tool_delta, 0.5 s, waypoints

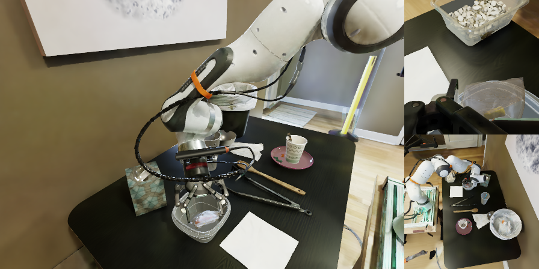R -3 452 357, 18 59 -78, -97 0 -23, 88. Camera 566, -1 47 88, 100 3 0

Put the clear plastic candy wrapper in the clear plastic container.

R519497429500481500500
